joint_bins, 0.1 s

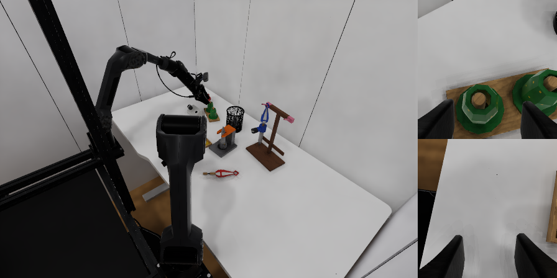R joints 50 110 -55 61 29 -101, 175 54 49, -11 56 -82, 99 17 -1, 36. L joints 11 123 -87 -53 42 84, 519 283 82, 49 -44 -75, -62 -78 5, 45. Camera -83 -512 696, 46 59 -67, 79 -61 0

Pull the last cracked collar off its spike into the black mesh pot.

128 128 128 128 128 128 94 127 126 128 132 134 110 113
